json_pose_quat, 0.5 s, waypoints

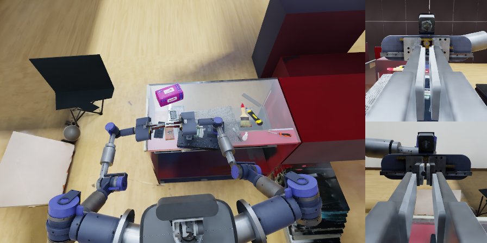R 585 62 180, 0 100 0, 100 0 0, 12. L 585 96 181, 0 -98 21, -100 0 0, 3. Camera -119 6 1342, 53 -2 -85, -8 -100 -2
{"right": {"position": [0.585, 0.062, 0.180], "rotation": [0.500, -0.500, -0.501, -0.499], "gripper": 0.012}, "left": {"position": [0.585, 0.096, 0.181], "rotation": [0.552, 0.444, -0.443, 0.549], "gripper": 0.003}}

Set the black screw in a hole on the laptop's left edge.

{"right": {"position": [0.585, 0.065, 0.179], "rotation": [0.499, -0.500, -0.503, -0.497], "gripper": 0.013}, "left": {"position": [0.585, 0.095, 0.180], "gripper": 0.001}}
